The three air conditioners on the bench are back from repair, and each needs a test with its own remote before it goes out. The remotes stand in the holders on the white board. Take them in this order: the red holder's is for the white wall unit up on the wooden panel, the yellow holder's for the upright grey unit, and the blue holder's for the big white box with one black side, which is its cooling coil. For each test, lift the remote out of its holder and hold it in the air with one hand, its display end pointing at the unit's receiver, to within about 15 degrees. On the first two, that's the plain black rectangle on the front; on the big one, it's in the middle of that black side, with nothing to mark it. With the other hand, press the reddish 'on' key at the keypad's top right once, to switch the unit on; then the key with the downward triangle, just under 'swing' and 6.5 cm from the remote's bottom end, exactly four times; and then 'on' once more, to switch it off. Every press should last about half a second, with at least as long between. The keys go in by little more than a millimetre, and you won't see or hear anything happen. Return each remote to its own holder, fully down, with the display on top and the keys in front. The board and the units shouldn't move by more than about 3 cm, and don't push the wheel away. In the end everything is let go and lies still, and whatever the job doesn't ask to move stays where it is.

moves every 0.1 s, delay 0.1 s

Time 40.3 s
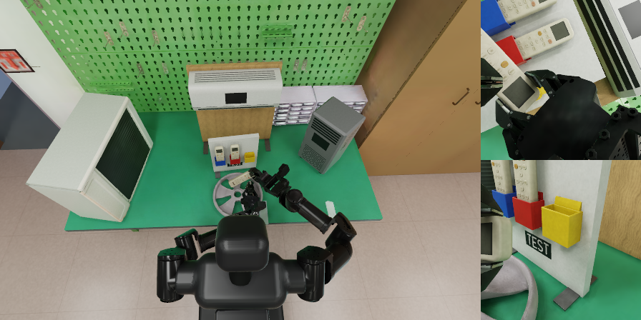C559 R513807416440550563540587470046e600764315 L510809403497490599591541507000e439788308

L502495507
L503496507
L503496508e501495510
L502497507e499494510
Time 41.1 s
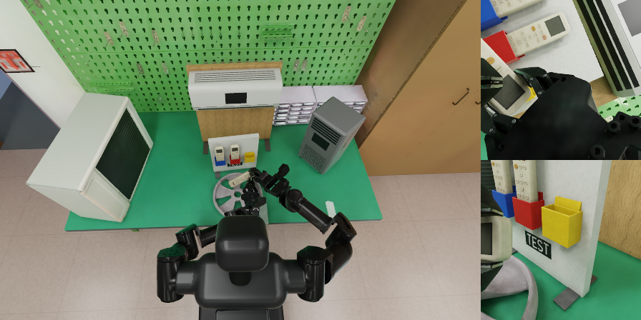C559 R513807416440550563540587470046e600764315 L511807408498490599591541506000e440786312

L501499502
L501500502
L500500503
L501500503
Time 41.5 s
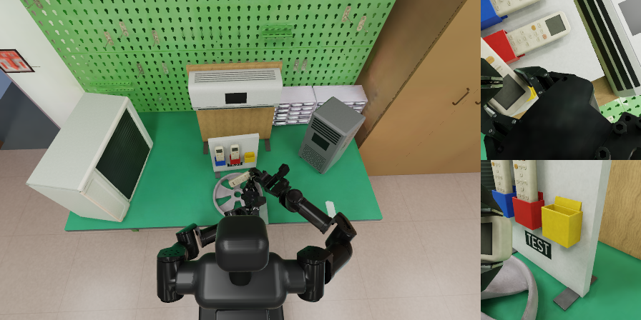C559 R513807416440550563540587470046e600764315 L511807409499490600591541505000e441785313

L501499503e500496507
L500499502e499496507
L500500500
L500500500
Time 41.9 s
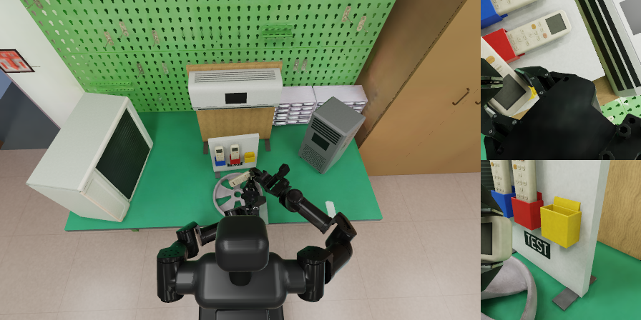C559 R513807416440550563540587470046e600764314 L511808409499490600591541505000e440785314

hold
hold
L501498497499499500500
L502497494
L493498492
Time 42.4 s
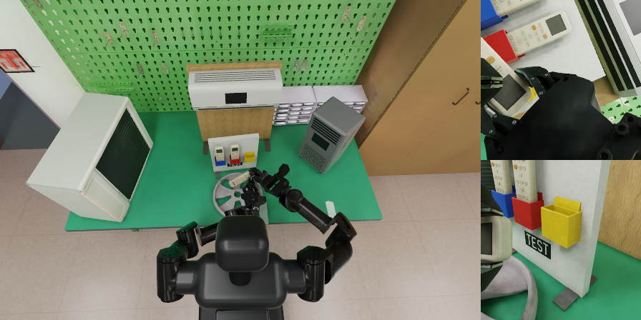C559 R513807416440550563540587470046e600764314 L511807409498491600591541506000e440785314

L483501493
L481503494
L486502495500501500500
L493502496
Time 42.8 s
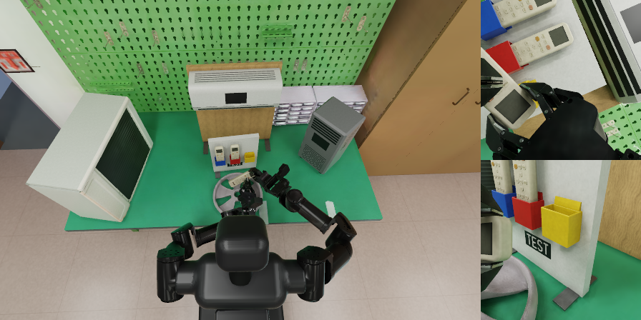C559 R513807416440550563540587470046e600764314 L505807406498490600591541506000e434785313

L494501497
L495500497
L493501497
L494502497
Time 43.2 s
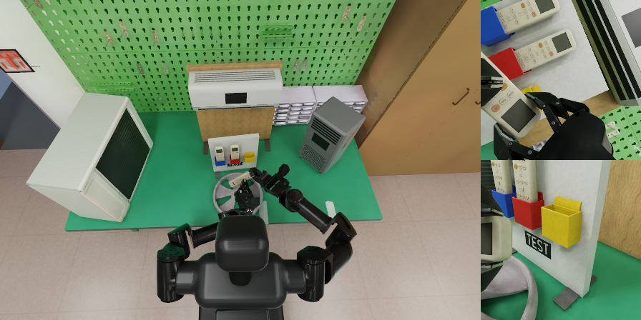C559 R513807416440550563540587470046e600764314 L502807405498490600591541506000e430785312

L494502497500501499500
L494501497
L496501498
hold
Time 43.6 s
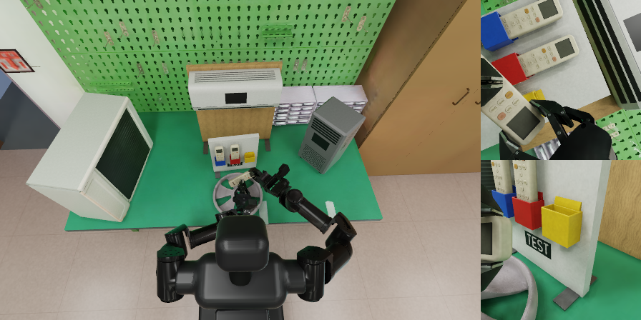C559 R513807416440550563540587470046e600764314 L499807405499490600591540505000e428785311

L501500498
L502500498
hold
hold
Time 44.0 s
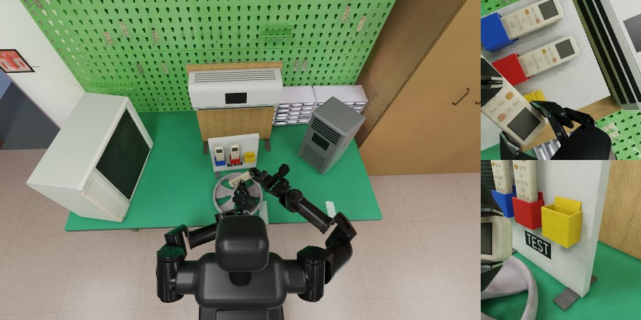C559 R513807416440550563540587470046e600764314 L500807404499490600592540505000e428785311

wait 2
L500501504501501501500
L500503509
L499501508
L500498504
L499498502
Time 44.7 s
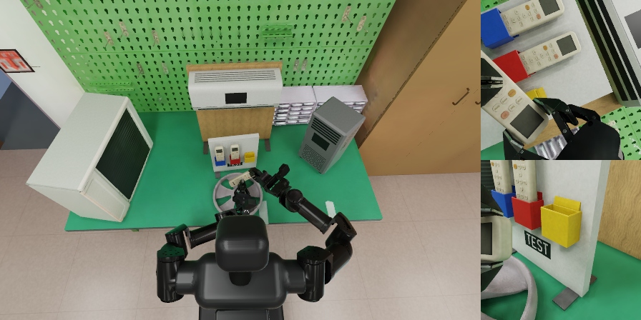C559 R513807416440550563540587470046e600764314 L500809406500490599591541504000e428785311

L499498502
L500497499
L500495495501501500500
L500496496
L499500498
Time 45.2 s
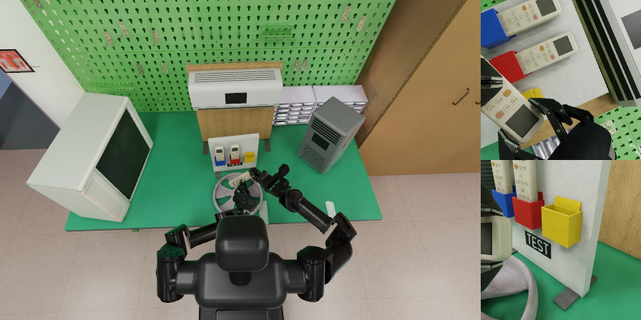C559 R513807416440550563540587470046e600764315 L500807405501489599591541504000e428785311

hold
hold
L499503503
L498504507
L499502506
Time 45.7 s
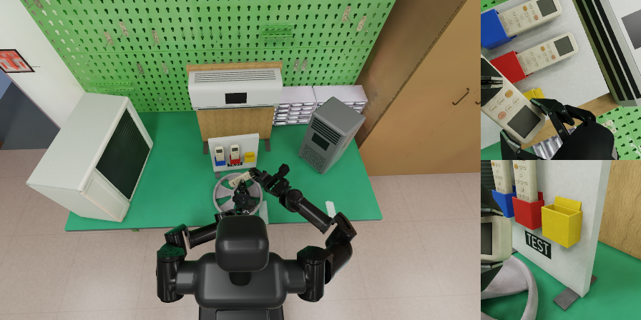C559 R513807416440550563540587470046e600764315 L500808406501489599591541504000e428785311

L499500503
L499499502
L499499502
L500497498501501499500
L501496495
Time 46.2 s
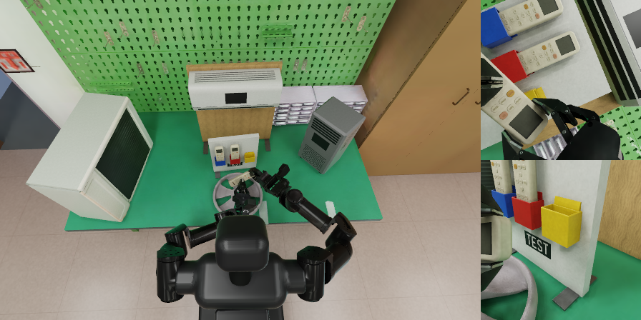C559 R513807416440550563540587470046e600764315 L500808406501489599591541503000e428785312

L501498496
L501501497
L500501498
L500501498
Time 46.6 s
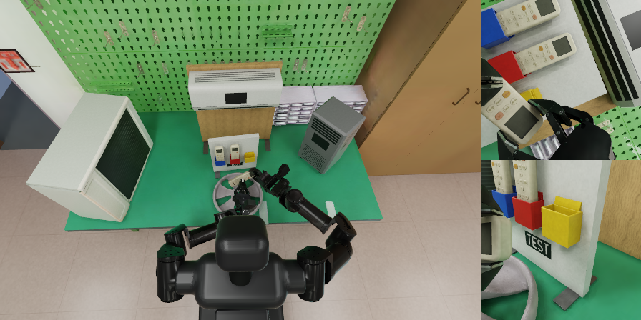C559 R513807416440550563540587470046e600764315 L500807405502488599592540503000e427785311

L499503502
L498505507
L499503506
L500500503
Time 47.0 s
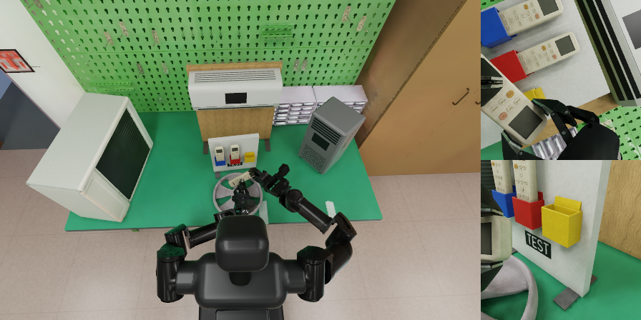C559 R513807416440550563540586470046e600764315 L500809406502488599591540503000e428785311

L500499502
L500499502
L501497498501502499500
L501496495
L501497496
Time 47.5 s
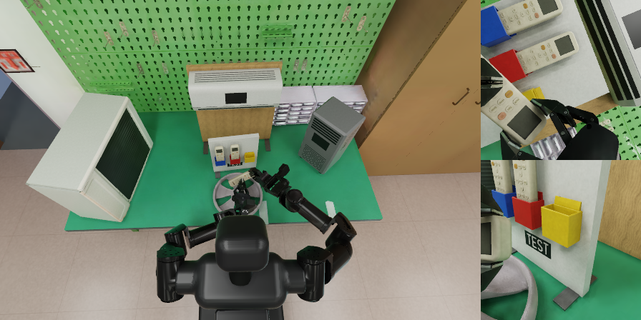C559 R513807416440550563540587470046e600764315 L500808406503488599592540502000e428785312

L501499498
hold
hold
L499503502
L498505506
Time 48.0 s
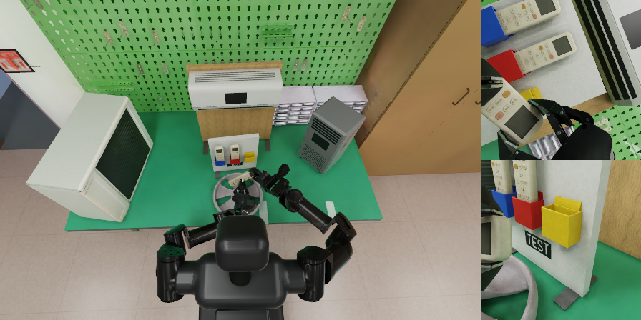C559 R513807416440550563540587470046e600764315 L500808406503487599592540502000e427785311

L499503505
L500500503
L500499502
L500499502
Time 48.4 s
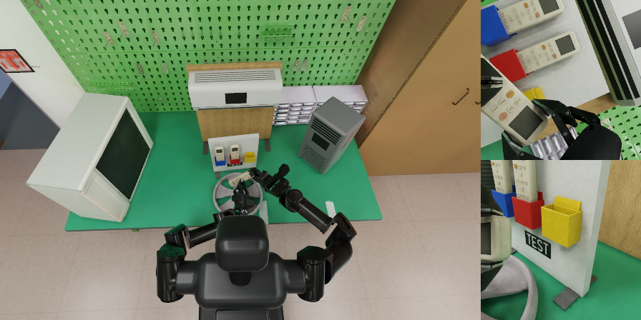C559 R513807416440550563540586470046e600764315 L499809407504487599592540502000e428785312

L501497499
L502496496500501500500
L516495498
L528496502
L525495502
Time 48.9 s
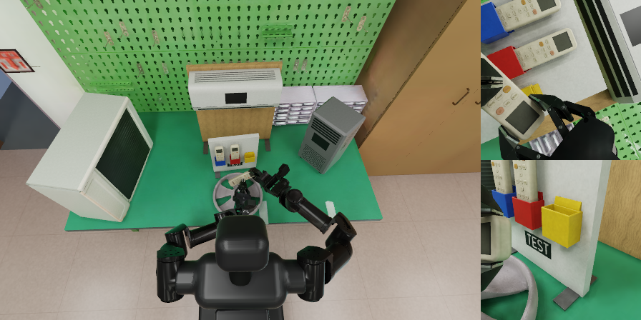C559 R513807416440550563540587470046e600764315 L505808406504488599592540501000e430785312

L517497504
L516499505
L513498504
L507499504
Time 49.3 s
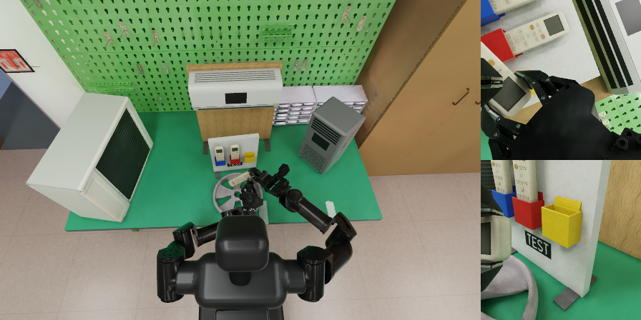C559 R513807416440550563540587470046e600764315 L511807408504488599592540501000e437785314

L501502506
L500502508
L499500506
L499499503
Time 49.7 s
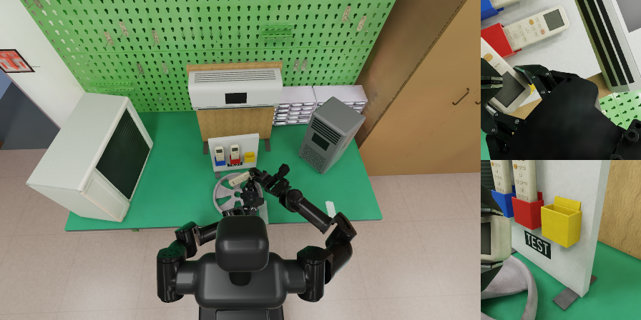C559 R513807416441550563540587470046e600764315 L512808410505487599592540501000e439785314

L498499502
L498499502
L500497498
L501496494
L501495493
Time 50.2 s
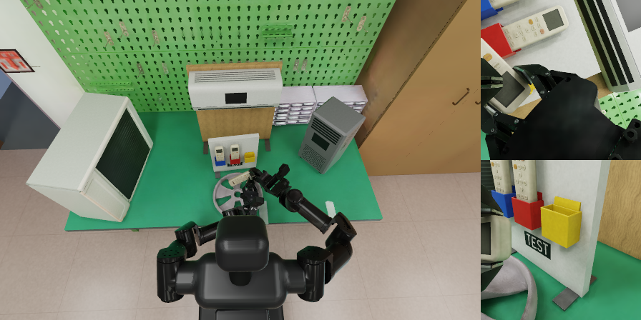C559 R513807416440550563540587470046e600764315 L512807409504487599592540501000e438784315

L501500492e496499502
L500503491e497499501
L501502492
L500502492
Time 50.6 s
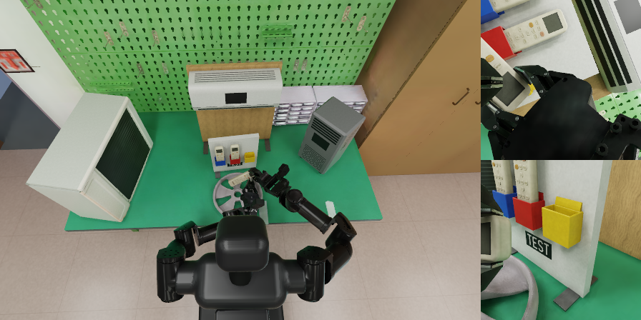C559 R513807416440550563540587470046e600764315 L512807407504487599592540501000e437784314

L500503492
L500502495
L501501497
L501500498
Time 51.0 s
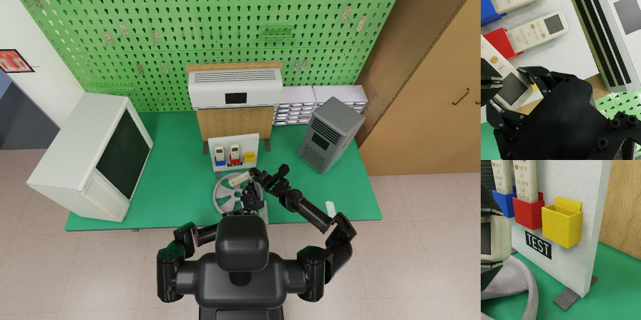C559 R513807416440550563540587470046e600764315 L511808405504487599592540501000e437785314

L501500498
L501500498
L501500498
L501500498
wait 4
R500491501502498498490 L503499500498501497500
R500482503504496496490 L506497500496501495500
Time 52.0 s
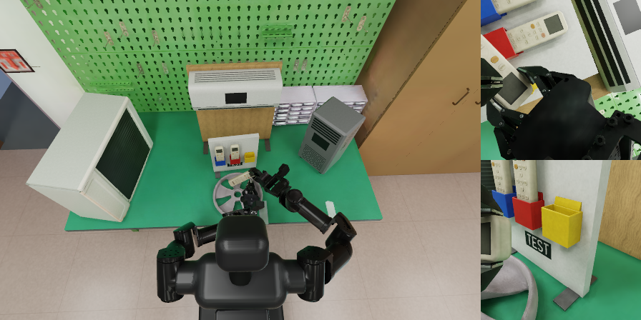C559 R513806416440550563541586470046e601763315 L512808404505488599592538500000e437785314

R500469506507493494490 L509494500493502492500
R501462507509492492490 L512492500491503489500
R502471506507495494490 L507494500494502493500
R502472506507494493490 L506493502494503493500
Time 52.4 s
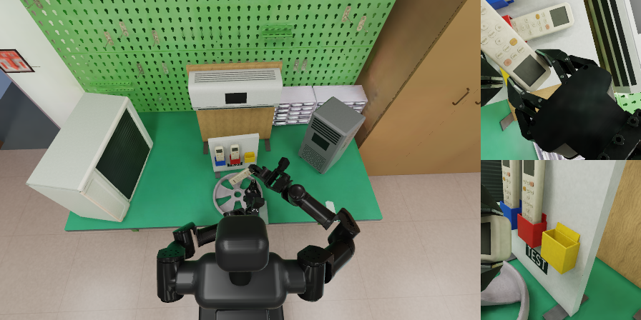C559 R513795418439549562550585482046e602759318 L516805404507497600596527494000e436785314

R502468505510491490490 L509492503491505490500
R504463508513491489490 L508486505490505490500
R505468508512492489490 L505486505490506492500
R505475508512492489490 L503483506491506493500
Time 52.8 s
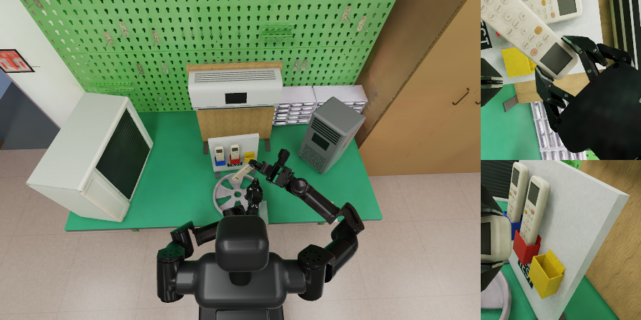C559 R513785419439549561562578499046e604753320 L519803405514508599598513485000e434784314

R506477510513492489490 L501482507491506493500
R507483511513493489490 L500480508492505494500e486489513
R507485513513494488490e499493505 L497479508493504495500e487488514
R506488513512495487490 L493476509494502497500
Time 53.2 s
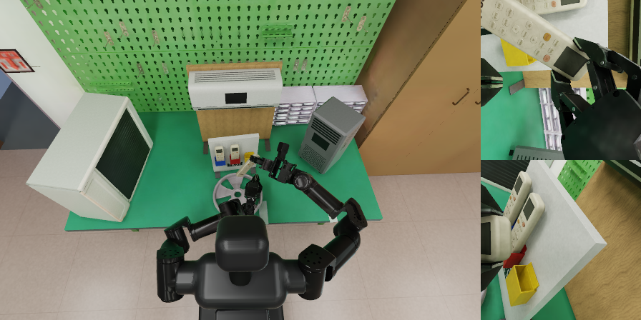C559 R516778424440548564574563522046e605748323 L520796407524521595597500475000e428781317

R504488514512496488490 L490476510494501497500
R503489513510499486490 L484475512495497498500
R502491512509502485490 L479476513495494499500
R497488508507504485490 L475478516497491500500
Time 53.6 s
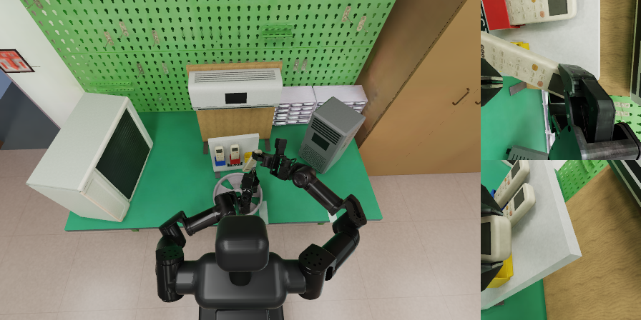C559 R518775429450549571585543531046e603745326 L514788410522530593598495479000e425778321

R495488504505507485490 L471480519499488501500
R490485501505508488490 L470485519498488502540
R488484499505508490490 L470487520498488502540
R488487498504506493490 L475490518499490501540
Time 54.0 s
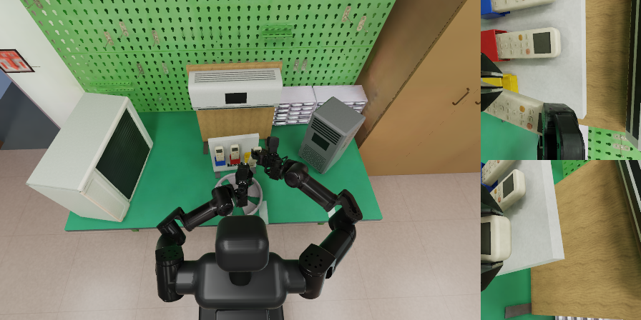C559 R517771430470552580595523521046e599744330 L501782417504533594600497497028e424775323

R488486499504504494490 L475492515498493501540
R490486500504504494490 L470493514497494502530
R489484500504504494490 L466491516497493502517
R491486502503502494490 L466491514497495501506
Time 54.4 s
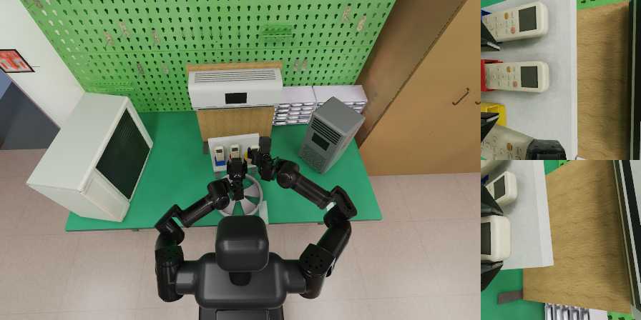C559 R514766430481551584598514514046e595743334 L490780422494537593600499507068e422773325

R492486504503501494490 L465491513497496500500
R496486506503502494490 L464491511498496500500
R495488510503501494490 L465490510498497500500e486497497
R496490513502500494490 L467492508497498500500e487498496
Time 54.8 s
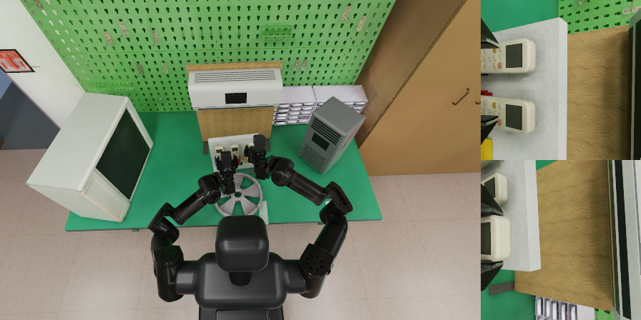C559 R512762432486549586599505513046e590741337 L476777426490541591599499511070e416771325

R497493510501500496490 L477495505497499499500
R497496513 L490498503
R498501516 L498499501
R498501516
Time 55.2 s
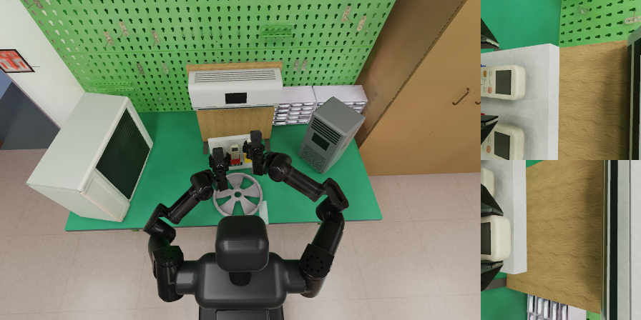C559 R511761438488549586599502513046e587739340 L471776427489543590599499513070e414770324

R498500511
R498502507
R499505505
R499506505
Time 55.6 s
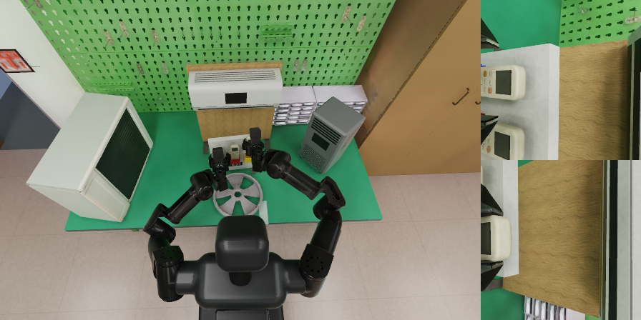C559 R511763441488549587599501513046e584739341 L470776427489543590599499512070e414770324

R499507504e495507500
R499507504e495507500 Le504504498
R499507503 Le504504498
R500504502 L502501499
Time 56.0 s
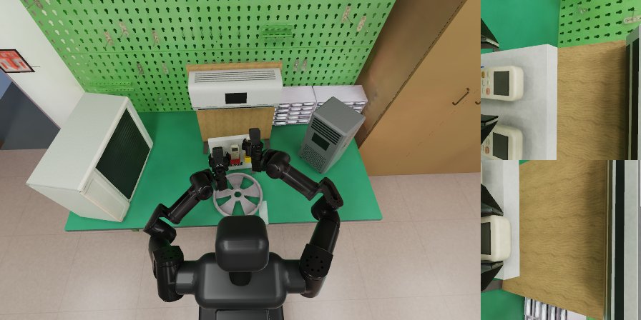C559 R511765443488549586599501513046e583741341 L470776427489543590599499512070e414770324

hold
hold
hold
hold
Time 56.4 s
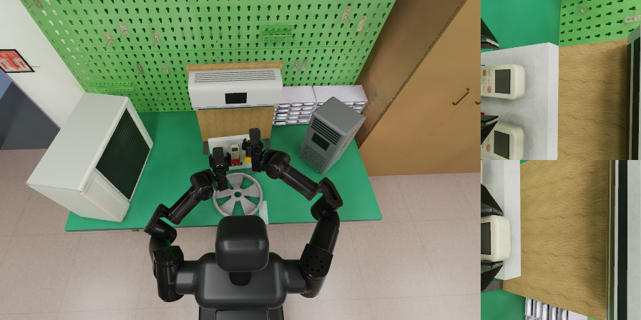C559 R511766443488549586599501513046e583741341 L471776427490543590599499512070e414771324

hold
hold
R500502501
R500505502
R500508501
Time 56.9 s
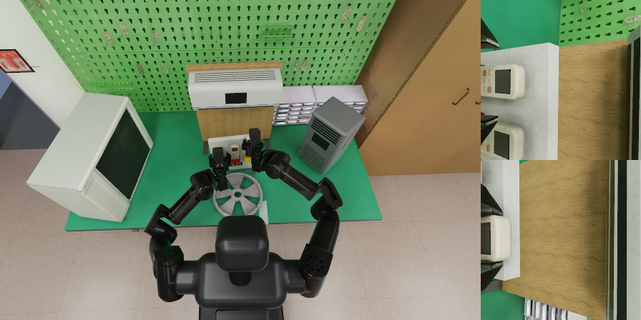C559 R511766444488548587599501513046e583742341 L471776427490543590599499512070e415771324

R499509500
R500507500
R500507500
R500507500
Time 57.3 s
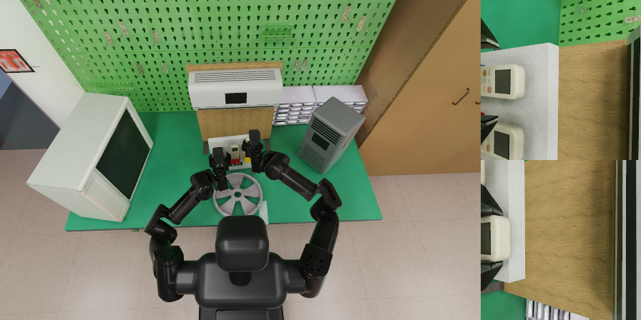C559 R510769444488548587599501513046e582743341 L471776427490543590599499512070e415771324

R500508499
R500508499
R500508500
R501507500
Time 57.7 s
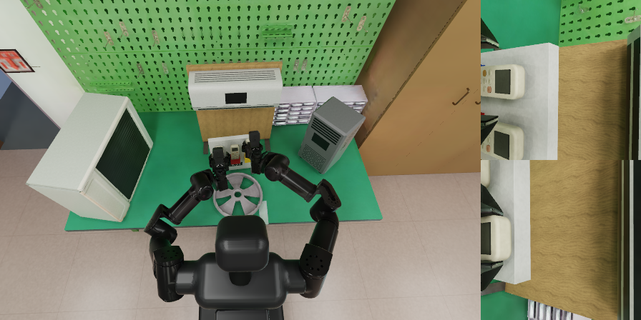C559 R510772444488549587599501513046e582744341 L471776427489543590599499512070e415771324

R500507500
R500508500
R500508499
R500507499
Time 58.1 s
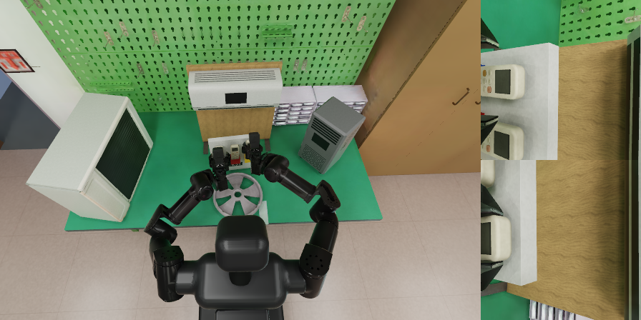C559 R510775444488549587599501513046e582745340 L471776427489543590599499512070e415771324

R500507500
R501507500
R500508500
R500508500
